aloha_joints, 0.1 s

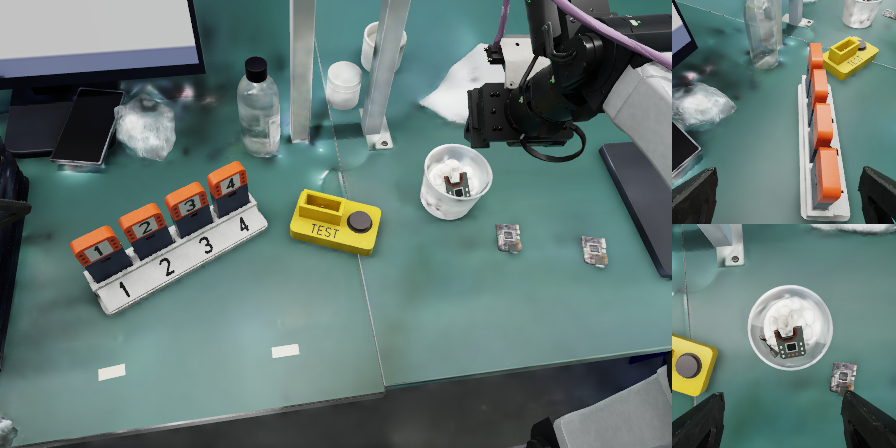R joints 1 92 88 -60 2 5, 385 -309 230, 44 -3 -90, -7 -100 0, 60. L joints 16 93 72 -48 59 66, 368 270 225, 42 -77 -49, -88 -48 -1, 72. Camera -1 -1 707, 49 -15 -86, -16 -98 8
[0.288, 1.619, 1.258, -0.844, 1.024, 1.155, 0.80, 0.019, 1.606, 1.537, -1.043, 0.034, 0.079, 0.67]

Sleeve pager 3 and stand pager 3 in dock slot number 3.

[0.288, 1.619, 1.258, -0.844, 1.024, 1.155, 0.81, 0.000, 1.596, 1.557, -1.045, 0.034, 0.061, 0.65]
